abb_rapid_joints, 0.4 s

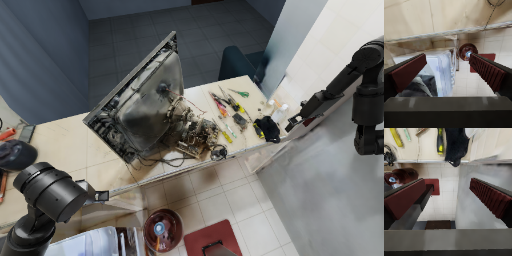R joints -70 61 126 -111 44 143 15, 438 -440 235, -1 -1 -100, 0 -100 1, 86. L joints 49 74 -79 -108 -33 139 -44, 409 461 212, 5 24 -97, -8 -97 -24, 86. Camera 228 127 864, 49 -16 -86, -32 -95 0
T_ROB_R: MoveAbsJ [-70.1,60.6,125.5,-110.7,44.1,142.6,14.7], vmax, fine, tool0;
T_ROB_R: g_MoveTo 85.6;
T_ROB_L: MoveAbsJ [48.9,73.8,-78.8,-107.7,-32.9,138.7,-44.2], vmax, fine, tool0;
T_ROB_L: g_MoveTo 85.6;

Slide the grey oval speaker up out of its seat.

T_ROB_L: MoveAbsJ [46.8,76.4,-56.6,-100.8,-13.5,133.9,-38.2], vmax, fine, tool0;
